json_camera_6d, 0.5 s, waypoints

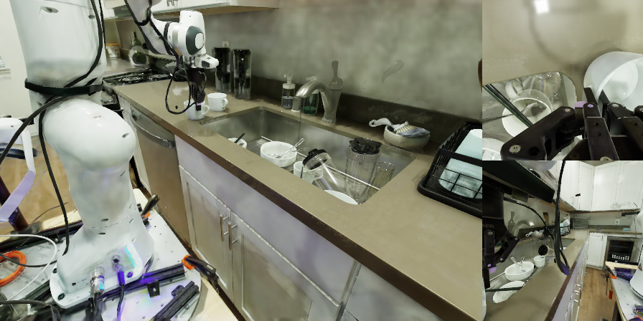R -184 -228 993, -4 82 58, -49 -52 70, 7. Camera 352, -1 -87 -49
{"arm": {"position": [-0.184, -0.228, 0.993], "rotation": [-0.873, 0.251, -0.418, -0.486, -0.522, 0.701], "gripper": 0.007}}

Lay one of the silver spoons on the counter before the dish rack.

{"arm": {"position": [-0.184, -0.234, 0.988], "rotation": [-0.873, 0.247, -0.420, -0.485, -0.520, 0.703], "gripper": 0.042}}
